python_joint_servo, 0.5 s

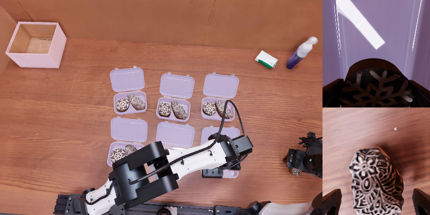R joints -49 97 49 -35 -5 -35, 202 -463 30, 15 -4 -99, -24 -97 1, 71. L joints -65 125 89 -50 1 22, 175 -133 31, 1 -8 -100, -100 -5 -1, 64. Camera 44 42 803, 41 2 -91, 8 -100 1
right.servo_j([-0.855, 1.693, 0.860, -0.608, -0.087, -0.608])
right.gripper.move(0.071)
left.servo_j([-1.136, 2.173, 1.552, -0.875, 0.023, 0.389])
left.gripper.move(0.064)

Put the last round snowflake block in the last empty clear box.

right.servo_j([-0.855, 1.710, 0.870, -0.606, -0.094, -0.615])
right.gripper.move(0.072)
left.servo_j([-1.135, 2.192, 1.552, -0.867, 0.027, 0.389])
left.gripper.move(0.023)
